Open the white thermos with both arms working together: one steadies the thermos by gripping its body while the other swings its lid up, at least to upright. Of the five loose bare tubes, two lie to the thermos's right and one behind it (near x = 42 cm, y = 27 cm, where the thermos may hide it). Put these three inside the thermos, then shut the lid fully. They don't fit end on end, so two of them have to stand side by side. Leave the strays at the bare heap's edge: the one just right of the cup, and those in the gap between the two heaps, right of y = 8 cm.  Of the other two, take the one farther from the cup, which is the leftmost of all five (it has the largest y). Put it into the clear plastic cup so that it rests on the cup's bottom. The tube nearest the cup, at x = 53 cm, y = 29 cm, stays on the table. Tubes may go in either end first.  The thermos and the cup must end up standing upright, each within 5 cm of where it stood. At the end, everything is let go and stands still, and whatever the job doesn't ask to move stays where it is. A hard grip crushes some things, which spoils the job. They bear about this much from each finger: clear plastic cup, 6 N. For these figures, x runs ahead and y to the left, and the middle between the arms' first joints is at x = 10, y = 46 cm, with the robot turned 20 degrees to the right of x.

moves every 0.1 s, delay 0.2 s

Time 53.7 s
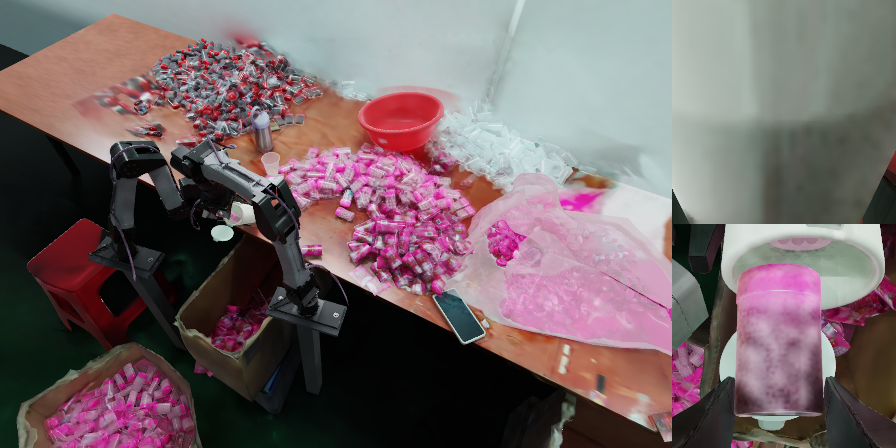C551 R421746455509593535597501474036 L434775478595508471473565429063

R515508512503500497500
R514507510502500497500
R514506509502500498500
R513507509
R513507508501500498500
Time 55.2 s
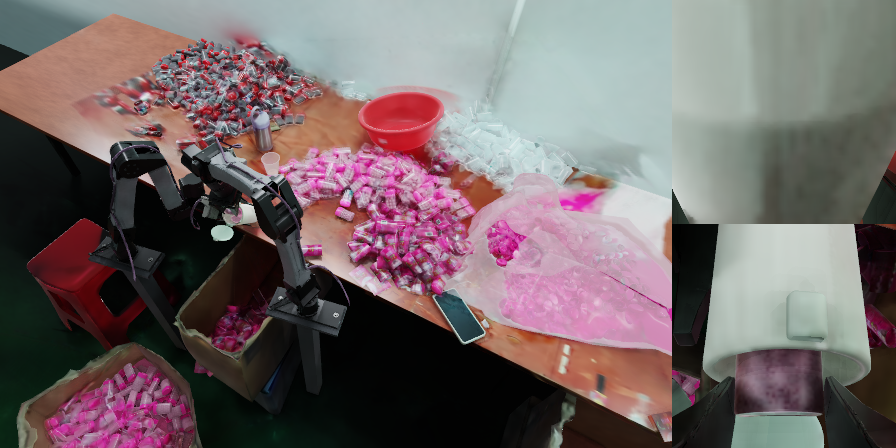C551 R425752461511593536597499475036 L434775478595508471473565429063

R502498502
R502499502
R501500501
hold
hold
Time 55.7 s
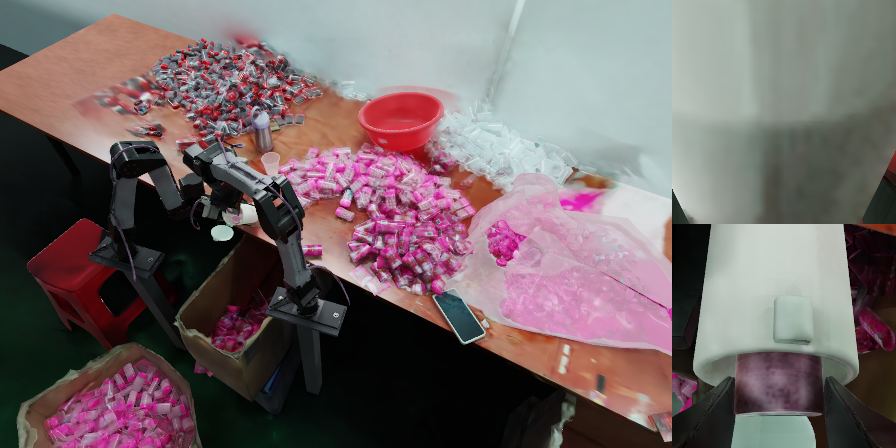C551 R426751462511592538597499474036 L434775478595508471473565429063

hold
R500500499499500500514
R499500499499500500511
R502488490501500500507 L502500501494503503490
R505477481502499499500 L503500502488505505490
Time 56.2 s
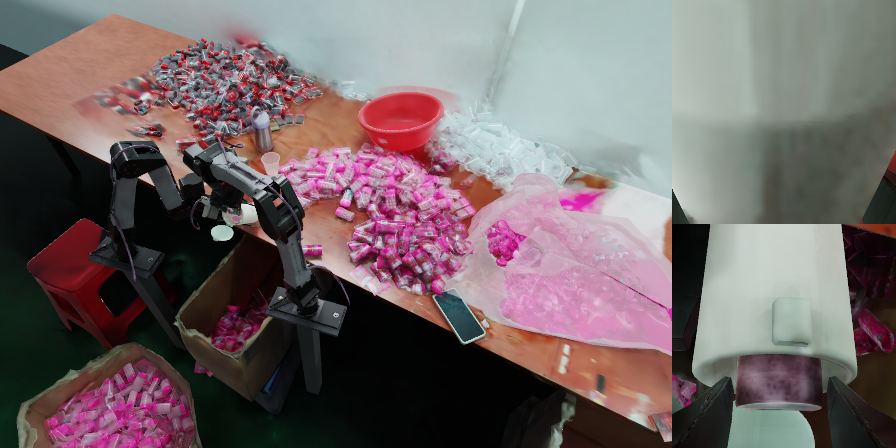C551 R426751462511592538597499474048 L434775478595508471473565429063

R522472478511497499500 L504498503482507507490
R532471480519495501500 L504494504480507507490
R533469494524493498500 L504495502478509507490
R525468509526492495500 L504494501477510507490
R512472521524492492500 L503497501476510509490
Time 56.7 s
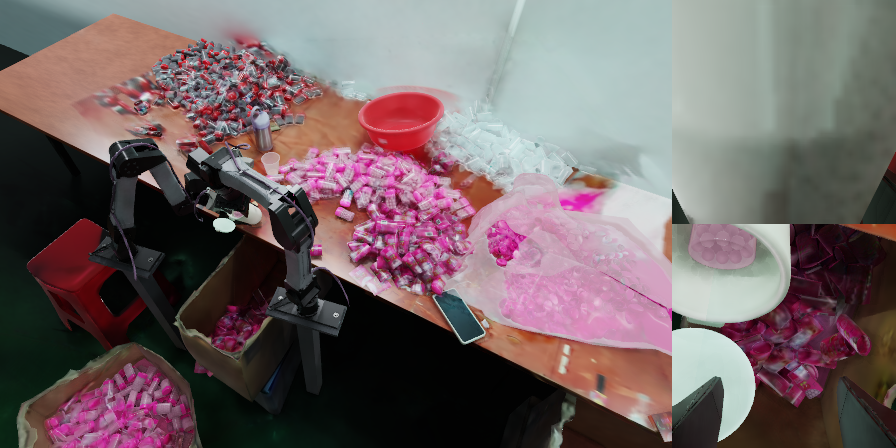C551 R436740455508583555598505479048 L436775480592509462463546419063

R508477523520492489500 L501504499474510512490
R504479521517493489500 L500506498474510512490
R503481517515493490500 L500505499474510511490
R503484513512494492500 L499507499476509511490
R503487510510495493500 L499508499478508511490
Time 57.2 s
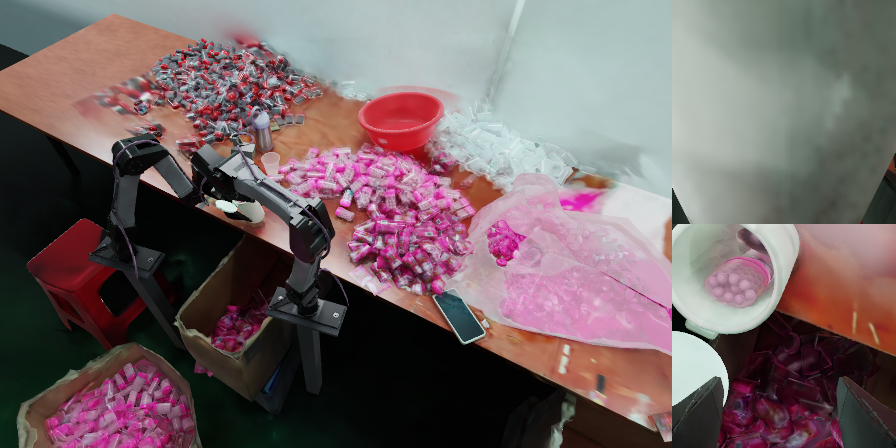C551 R438730463507567574599504487048 L438774481588506452452522415063

R502493505506496494500 L498511499484506508490
R501499502502497494500 L498513499489504506490
R499502500500498496500 L497516500492503505490
R497502500 L498515501495502504490
R497503500 L499511502496501503490
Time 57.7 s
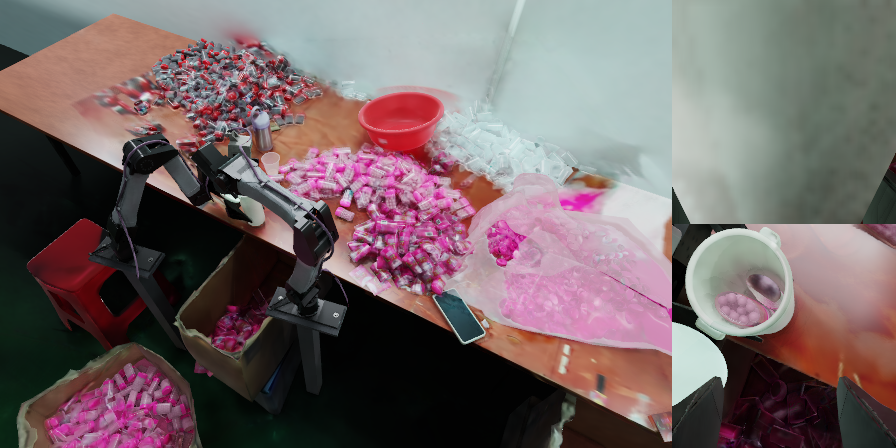C551 R439726466507559580600501491048 L438777480584503445445504416063

R497503500 L499507503497500502490
R497502500 L499505504
R497503500 L499505504
R497503500 L499505504
R498503500 L499505503
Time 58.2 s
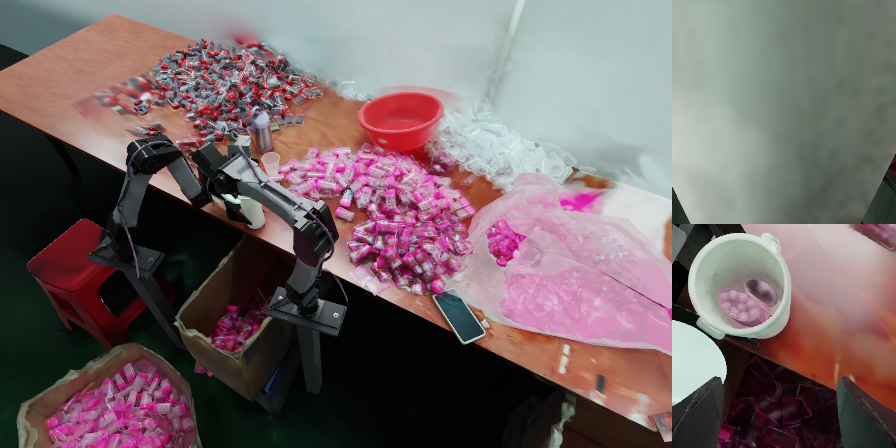C551 R439726466507559580600500492048 L438778480583503445445502417063

R498502500 L499504502
R499502501 L499503501
L499503501
L499503501
L499503501
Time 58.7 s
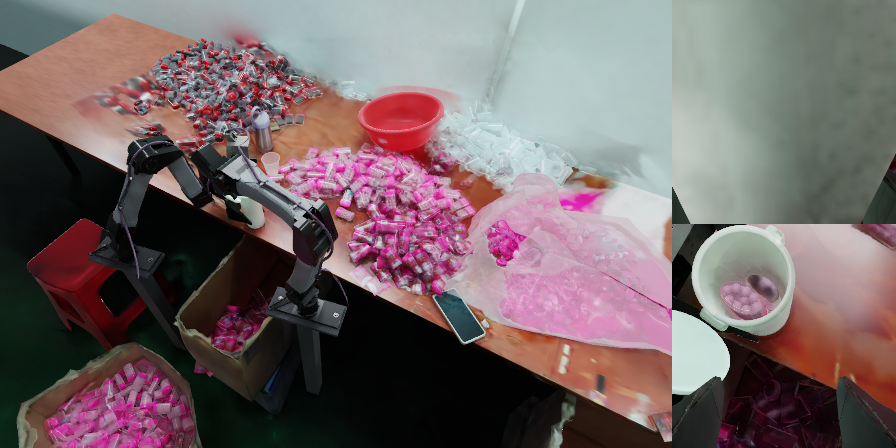C551 R439727466507560580600499492048 L438779481583503444444501417063

L500503501
L500503501
L500503500
L500503501
L499503500
L499503500
L500502501
L500503500
L500502500
L500502500
L499502500
L499502500
L499502500
L499502500
R488506491500500500460 L499502500
R476511483500500500460 L499502500
R476512483500501500471 L499502500
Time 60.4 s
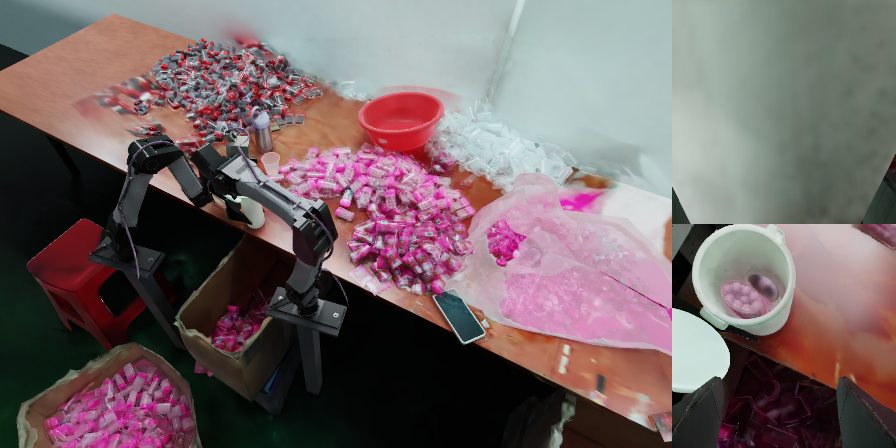C551 R438727466507559580600499492029 L438779481583503444444501417063

R475512485502503502493 L499502500
R473510485503504503500 L499502500
R478507488503504503500 L499502500
R477508498503505503500 L499502500
R476506507503505505500 L499502500
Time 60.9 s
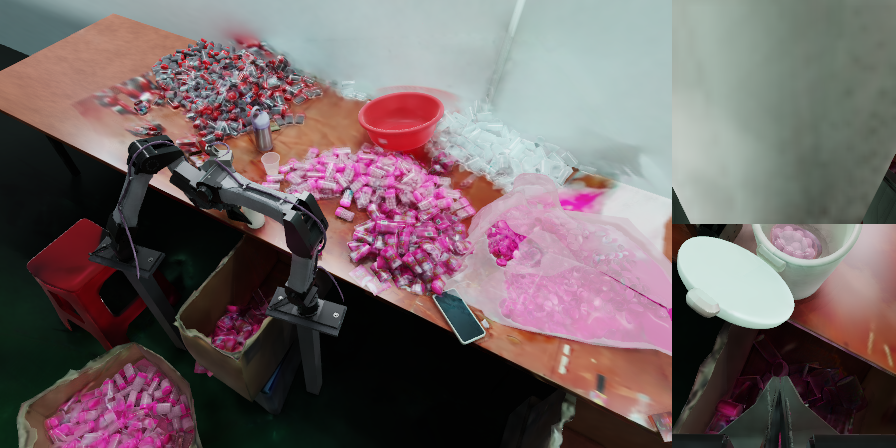C551 R425736457507561579600495495000 L438779481583503444444501417063

R478505518503504504500
R482502525503502504500 L499502500
R498493530503501503500
R514487534 L499502500
R522487533 L499502500
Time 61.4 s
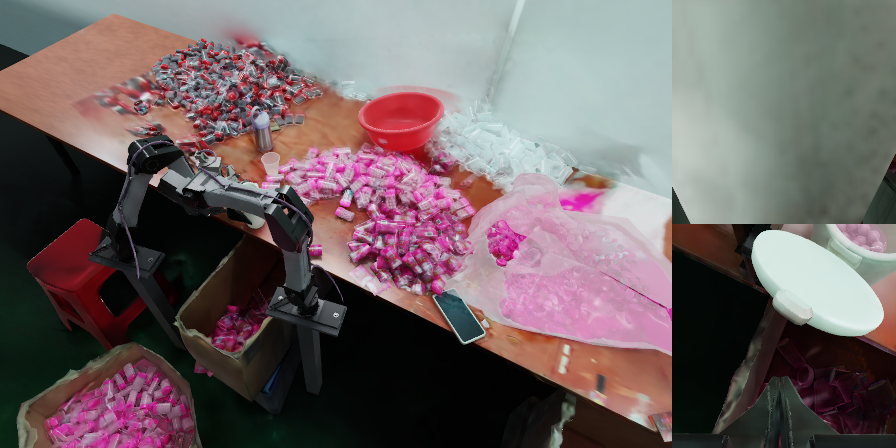C551 R419740465507559580600499491000 L438779481583503444444501417063

R526488531 L499502500
R528490528498497499500 L499502500
R530492526498497499500 L499502500
R521495514498497499500 L499502499
R517501511498496499500 L499502499
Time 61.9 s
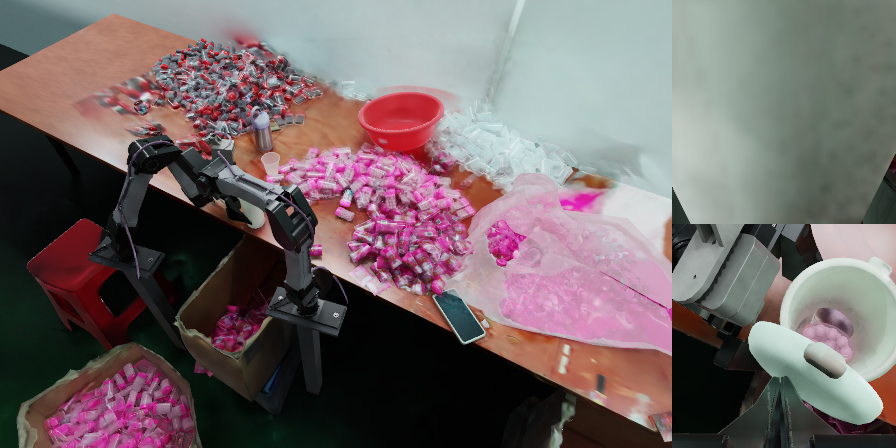C551 R427738479509558581599500489000 L438779481583503444444501417063

R514504510499496500500
R515504509 L499502499
R514505506 L499502500
R510505504 L499502500
R509504503
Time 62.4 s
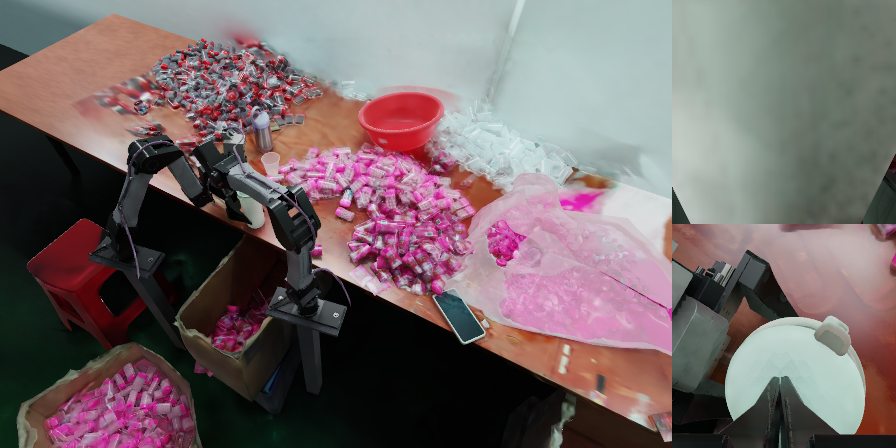C551 R432741485509559580600498491000 L438779481583503444444501417063

R508503502
R506499500 L499502499
R505499499 L499502499
R504501498
R505504499
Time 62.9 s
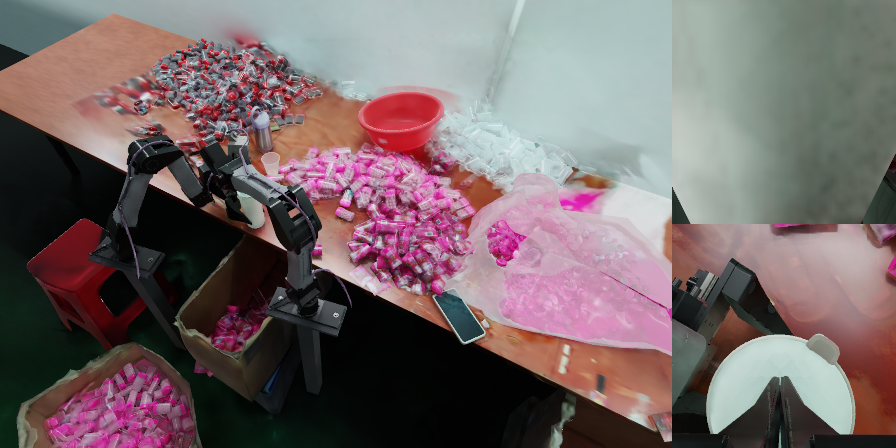C551 R434744487508559581600498492000 L438779481583503444444501417063

R505507498 L499502500
R505507498
R505507497
R505506497497500500500
R505506497497500500500
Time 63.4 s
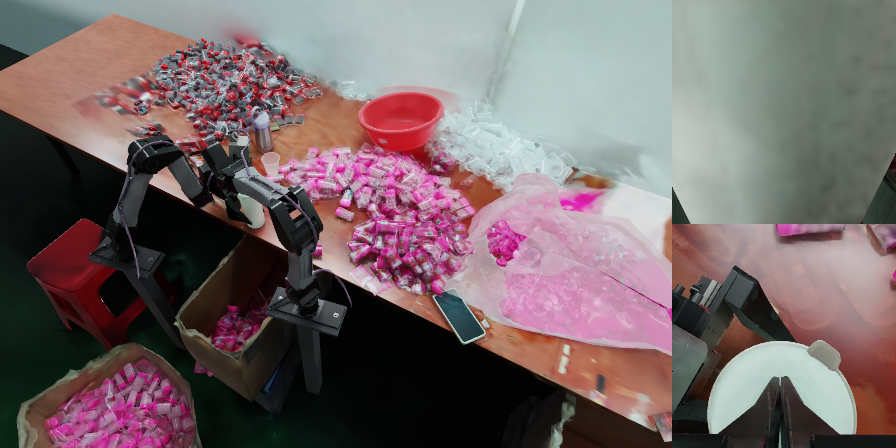C551 R434744487507557582600499492000 L438779481583503444444500417063

R504506497497500500500 L499502500
R504506497497500500500 L499502500
R504506497
R504506497
R504506497
R502506498
R501505498
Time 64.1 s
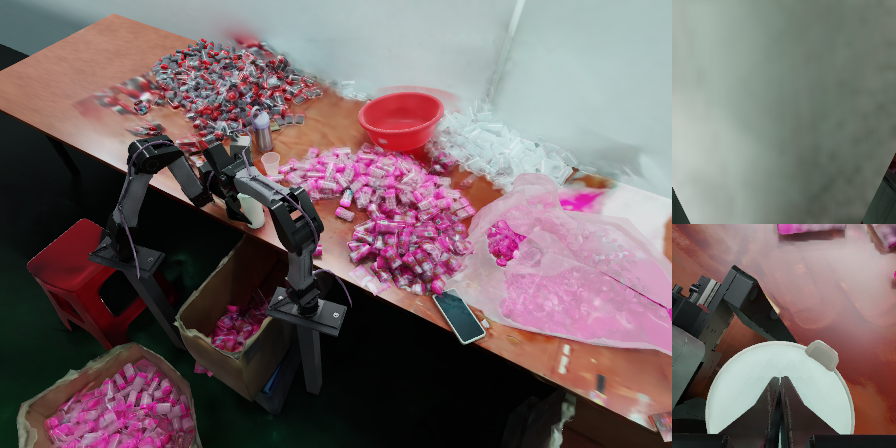C551 R434744487506558581600500492000 L438779481583503444444500417063

R501505498
R501489496500500499540 L499502499500500500521
R500474494501500499540 L499502499500500500521
R496474480511500499537 L499501499500500500518
R487477470523499501511 L501495497
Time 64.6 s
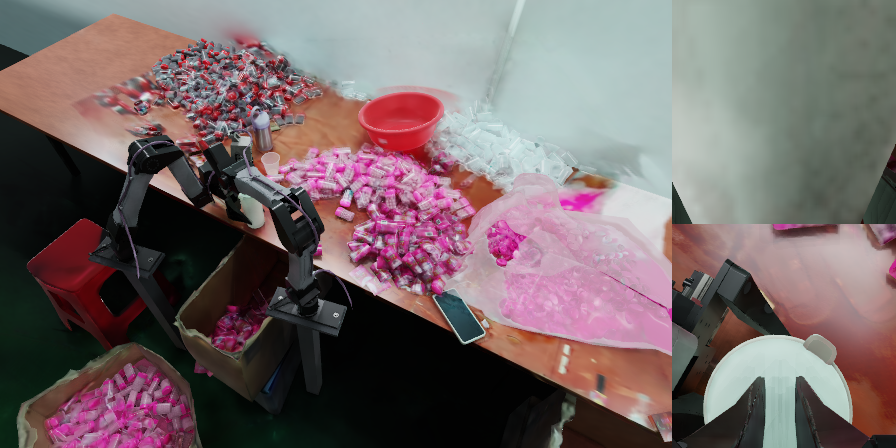C551 R437744485509560579600496492041 L438781482584503445445500416082

R488480462529500501506 L492491501501495500500
R496482463529503500500 L483489507502489501500
R501482472527506500500 L474482512503483501500
R503482476524507500500 L473474518506480499500
R504481481521507501500 L476474519506481501500
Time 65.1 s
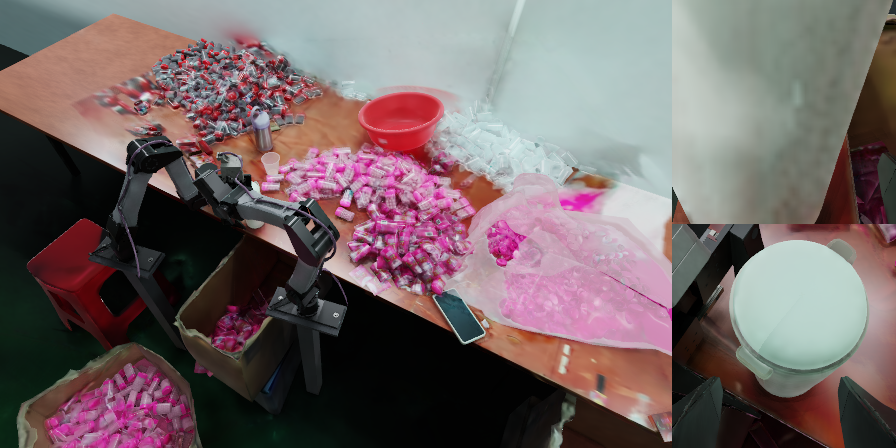C551 R431745471503538592600497498049 L431782482588507453454495412083

R504480483519506501500 L480476521506482503500
R505480490514506501500 L490476525507487504500
R505480494509505501500 L498476526508491504500
R503480498507504503500 L504475529509493504500
R499481498506502504500 L509470533512495502500
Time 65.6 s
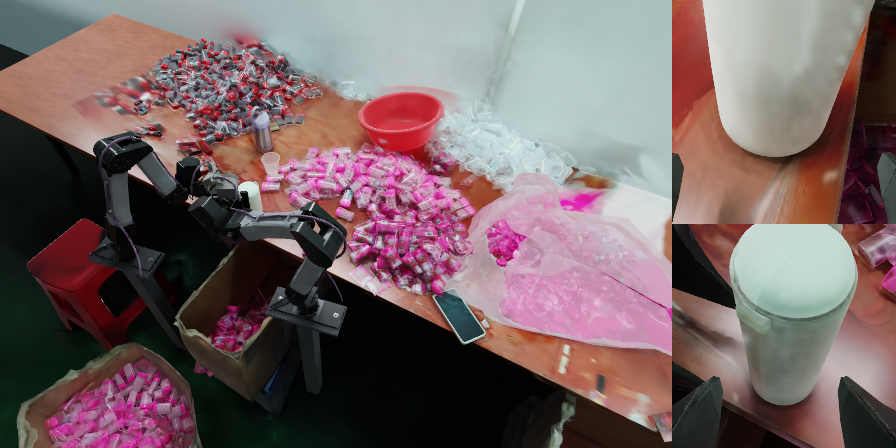C551 R432745465507523597600495494049 L422779488594519472474489404083

R498482498505502504500 L511468538513495503500
R497483498505501504500 L512469540513495504500
R497484499504501504500 L516474546514494507500
R498487500503501503500 L519477552514493510500
R498491500 L523485555514492511500
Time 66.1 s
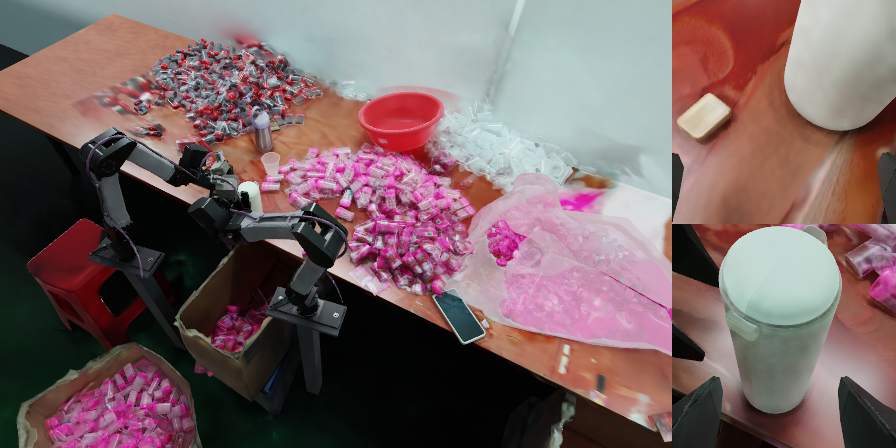C551 R433742465508519598600497492049 L423777498591535479482487402083

R497493501 L525497555513492513500
R496494501 L522507546509492513500
R497496501 L521506540508493511500
R498498500 L520501531507495508500
L520498524506497507500
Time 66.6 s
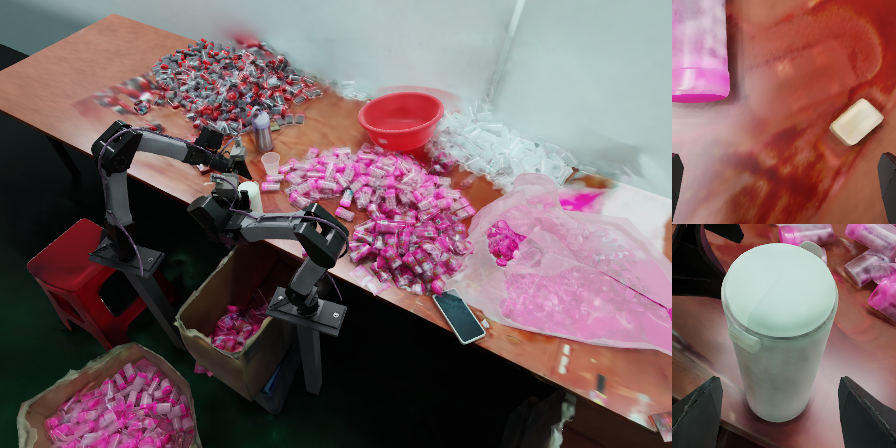C551 R432740465509518598600498491049 L428779518584555493495494400083

L517495514505499504500
L514492507504500501500
L512490502503501499500
L512489500502502498500
L512489498502502498500
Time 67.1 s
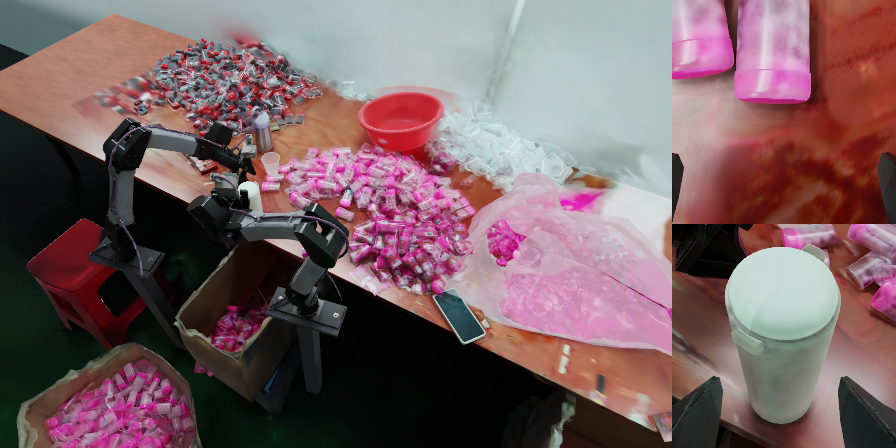C551 R432740465509517598600498491049 L430781524579561499500498400083

L512489498501502497500
L510491498501502498500
L506494499
L503497499
L501500498
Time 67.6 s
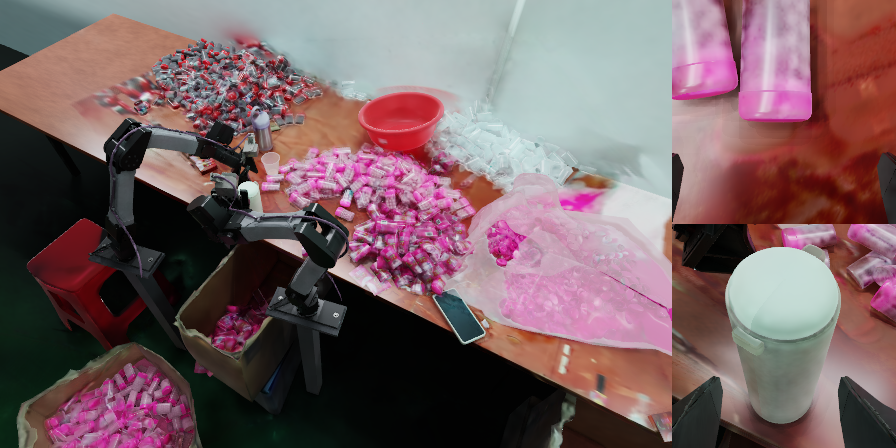C551 R432740465509517598600498491049 L433778524580560499498500400083

hold
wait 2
L505508500499500499471
L509514500499500499471
L512517501499500500483
L509512500
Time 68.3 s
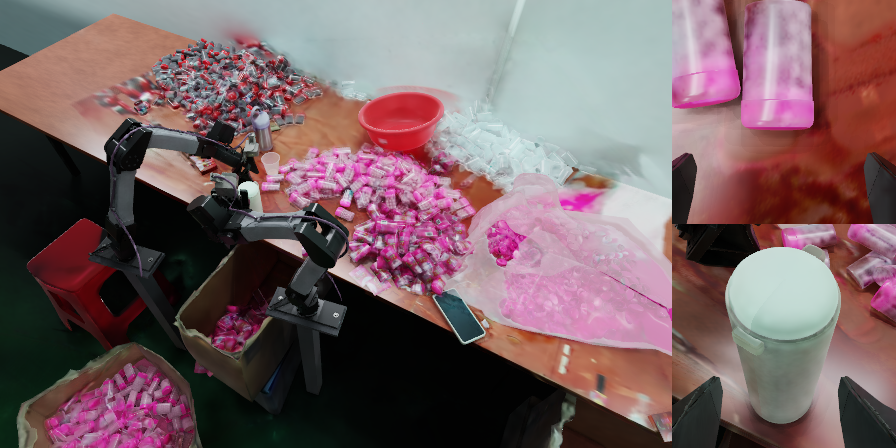C551 R432740465509517598600498491049 L435781524580560498498500400054

L508506503
L507503505
L506504506
L505507504
L505507504
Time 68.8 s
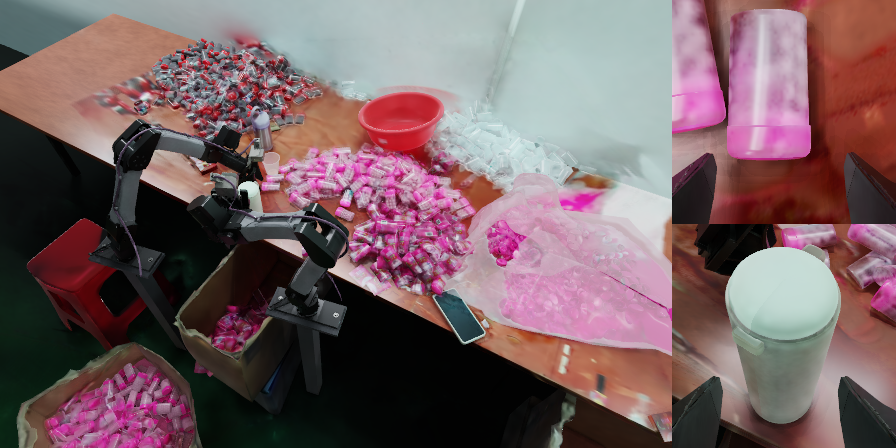C551 R432740465509517598600498491049 L437785524580560497497498400054

L506506504
L506504504
L504502505
L503500506
L502499506502498499500
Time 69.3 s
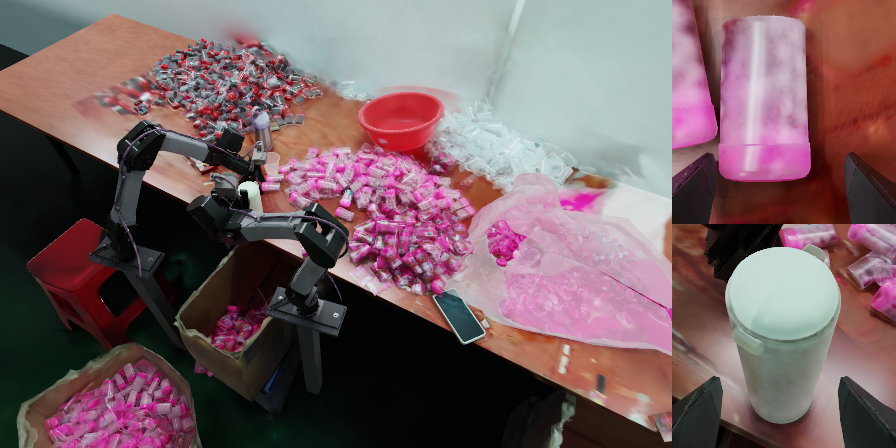C551 R432740465509517598600498491049 L439788523580560496497498400054

L501499506502498499500
L500499505
L499500504
L499501504
L499501503
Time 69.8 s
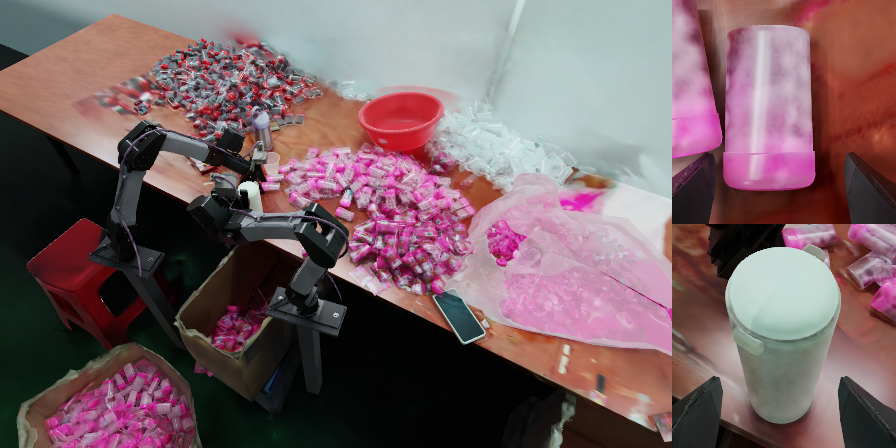C551 R432740465509517598600498491049 L440788524580560497497499400054

L499501502
hold
hold
hold
L499501500500500500494
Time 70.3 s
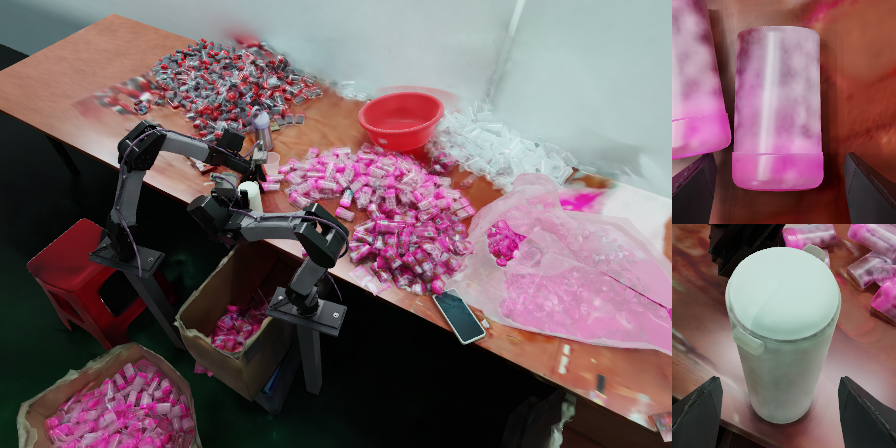C551 R432740465509517598600498492049 L440788525580560498498500400054

L499501500500500500494
L499501500500500501488
L499501499500500501488
L499501499500500501488
L499501499500500500488
L499501499500500500488
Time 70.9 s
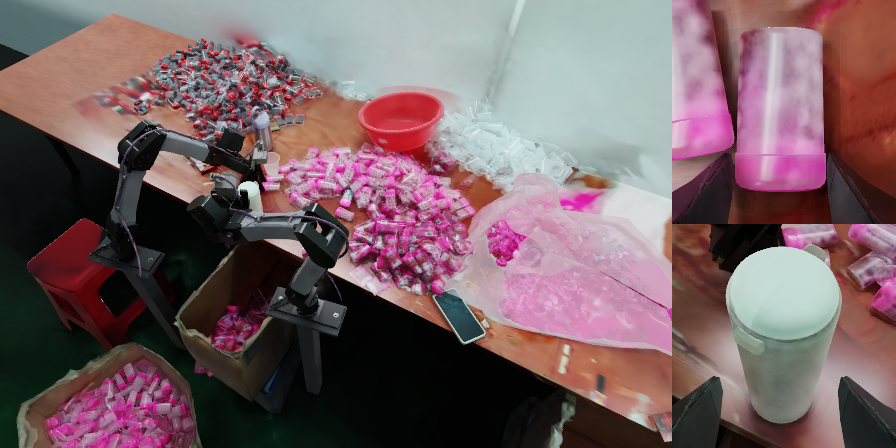C551 R432740465509518598600498492049 L440788525580560499498500400037

L499501499500500500494
L499501499500500500494
L495496496499500500494
L491491493500499500504
L483491488500497500500
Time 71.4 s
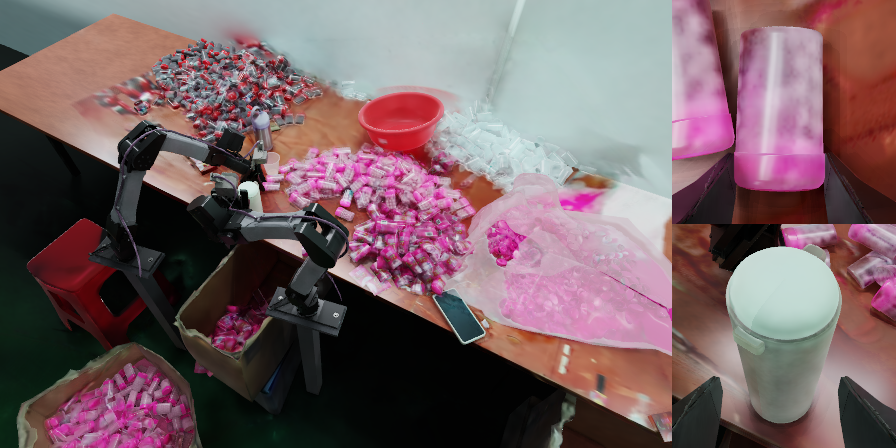C551 R432740465509518598600498492049 L440788525580560499498500400036

L478491485500496500500
L481491488500495500500
L485491490500495500500
L487492492500495500500
L487492493500496500500
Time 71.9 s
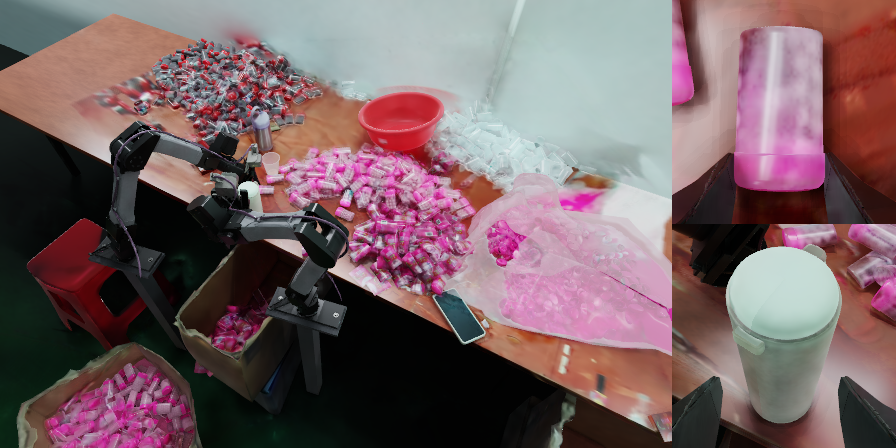C551 R432740465509518598600498492049 L434788520580560501502499400036

L488492494501496499500
L490492496501497499500
L492495496
L493497497
L493500496
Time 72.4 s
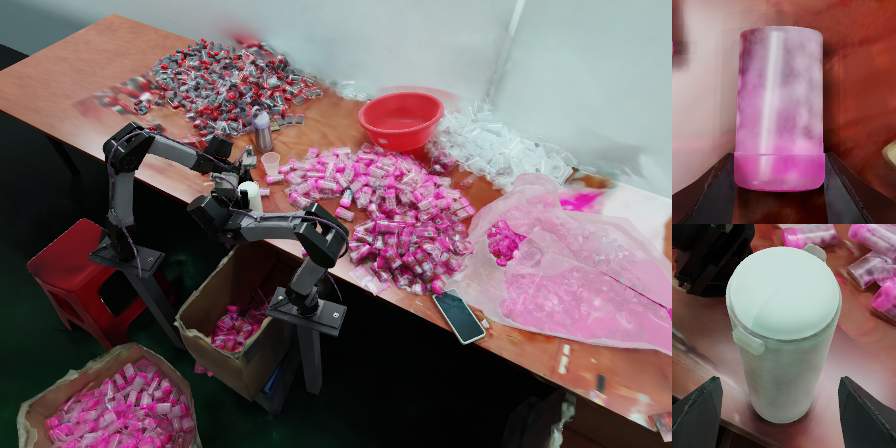C551 R432740465509518598600498492049 L431788518580560503504499400036

L492501496
L493500496
L493501496
L493501496
L493500496
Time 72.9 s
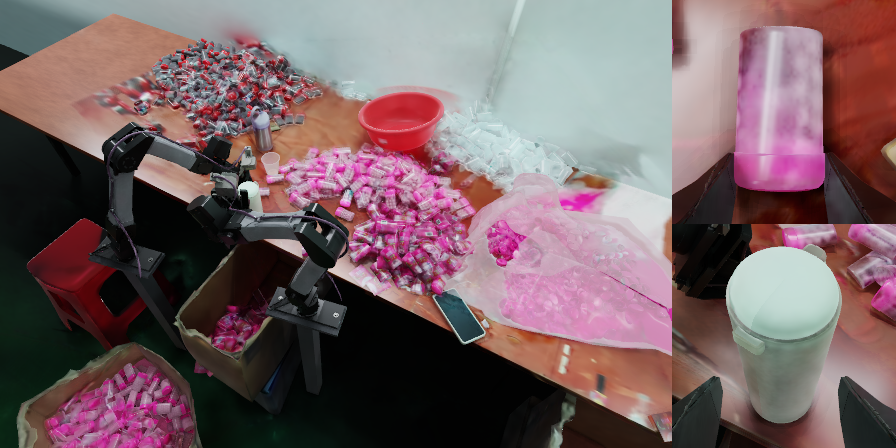C551 R432740465509518598600498492049 L431788518581559504504501400036

L493500496
L494501497
L496500499
L497500500
L498500500
hold
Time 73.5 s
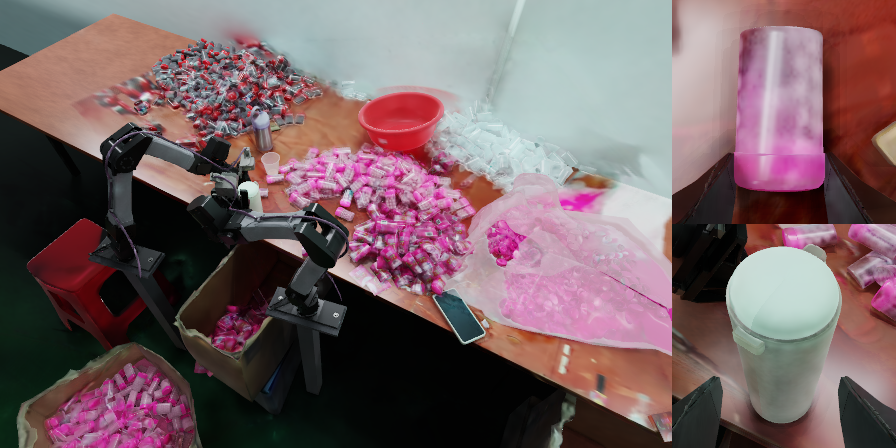C551 R432740465509518598600498492049 L430788517580559504505500400036

hold
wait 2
L499500501500499500520
L499500501500499500520
L501498502501500499513
L502497503
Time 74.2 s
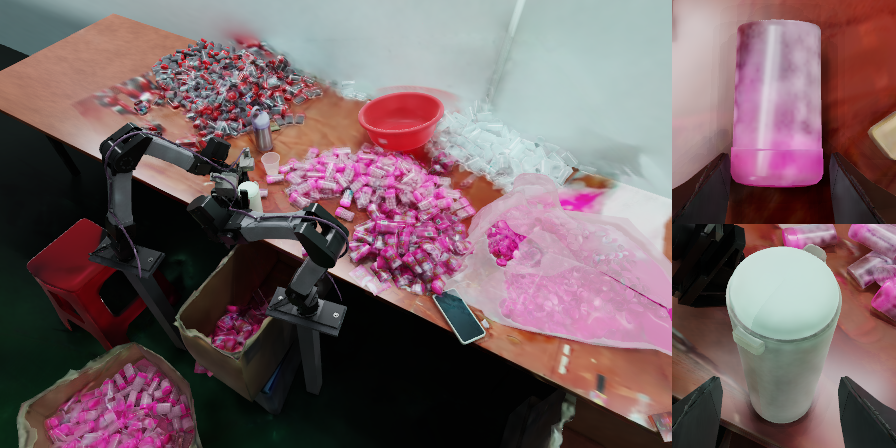C551 R432740465509518598600498492049 L429788516580560504506499400055

L502497503
L502497503
L502484503503500496500
L502470502505500494500
L505459501506501495500
L509451502507501496500
L514464502505501505500
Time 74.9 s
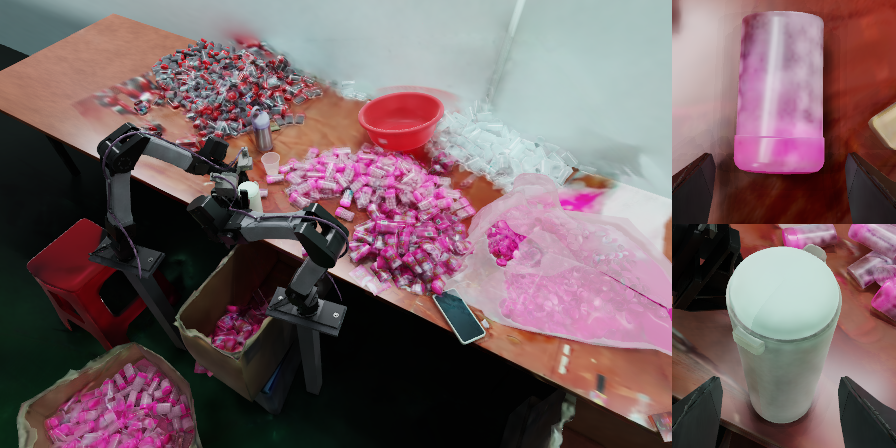C551 R432740465509518598600498492049 L428784516580559506507501400055

L520474505504502512500
L525481506504503517500
L528490506504504519500
L525501506503503522500
L523505505503503523500
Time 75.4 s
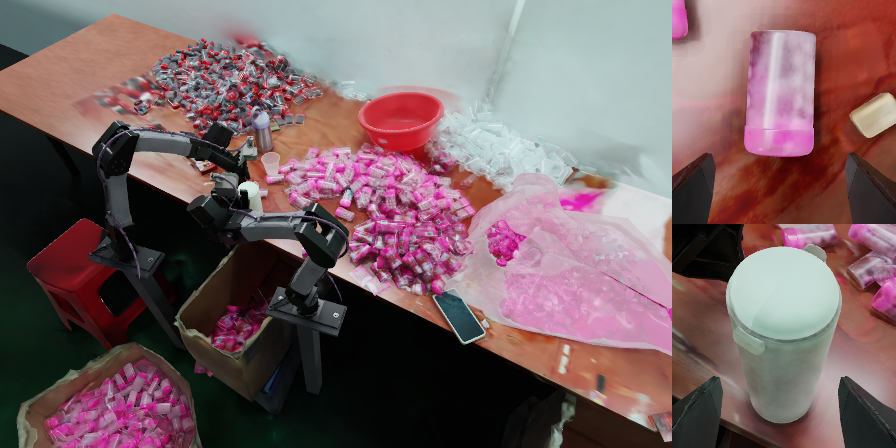C551 R432740465509518598600498492049 L429776516566575504508499400055

L524503506503503521500
L524501506504503520500
L523502506504503518500
L521503505503503516500
L520504503503503513500
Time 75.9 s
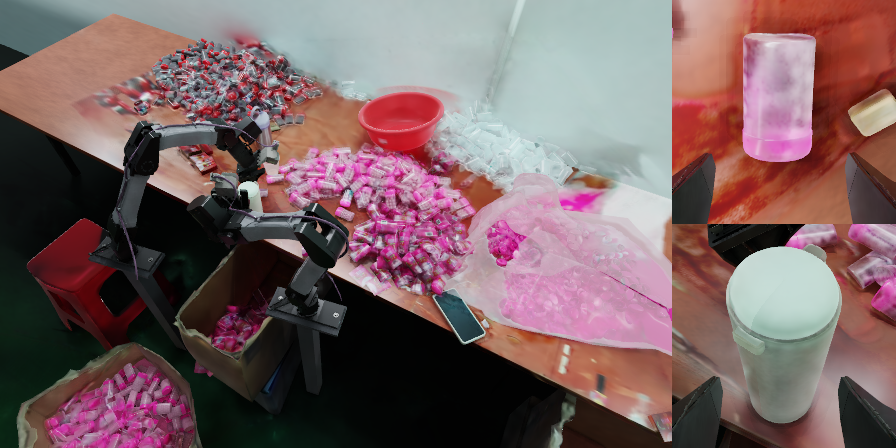C551 R432740465509518598600498492049 L434777517534594500507498400055

L519504502502502511500
L517504500502502509500
L517505499502502507500
L515506498501502504500
L514506497
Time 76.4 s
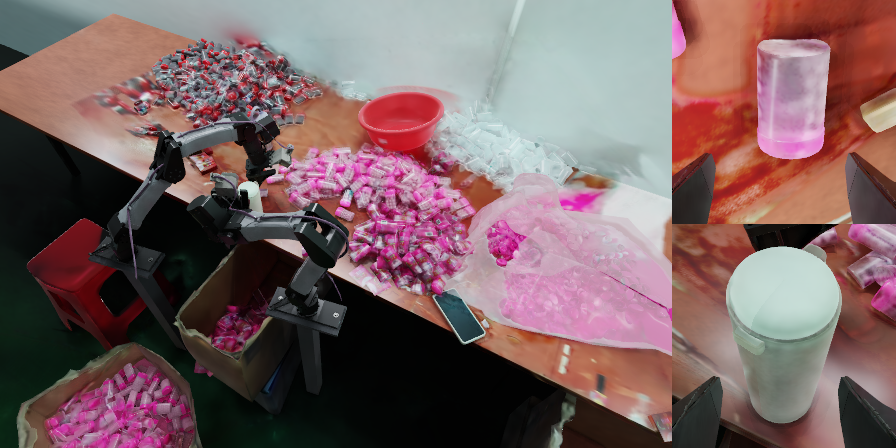C551 R432740465509518598600498492049 L436777518519598500506499400055

L511506495
L509505494
L509505493
L509505494
L506504496
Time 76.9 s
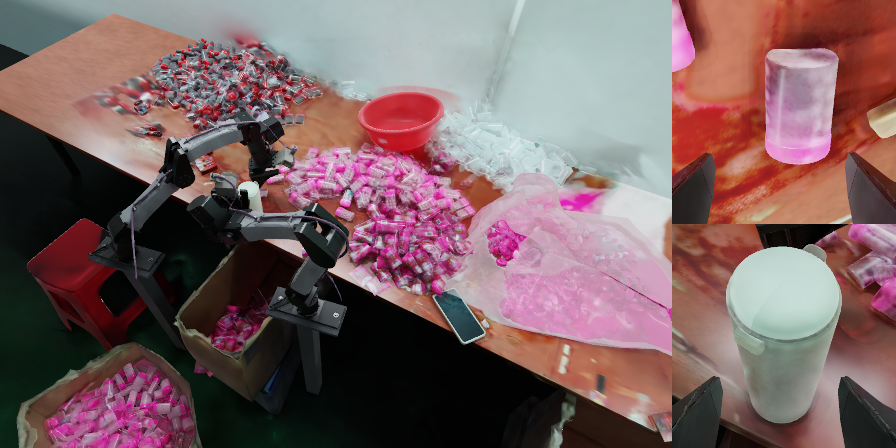C551 R432740465509518598600498492049 L438777519517598501506500400055

L502503498
hold
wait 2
L502509499
L503517499
L501520496
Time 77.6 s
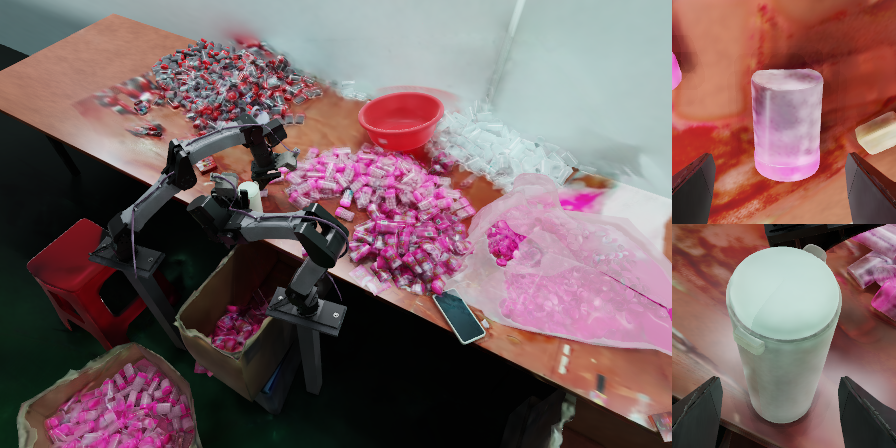C551 R432740465509518598600498492049 L440779518519598501504500400055

L499514495
L501507495
L501503496
L502499497
L502494497
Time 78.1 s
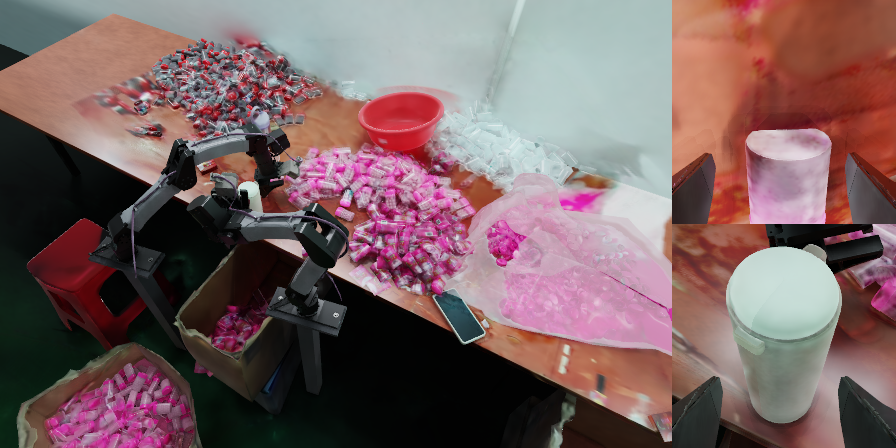C551 R432740465509518598600498492049 L441790517516599499505499400055

L501495498
L500497497
L500499497
L500499497
L500499497
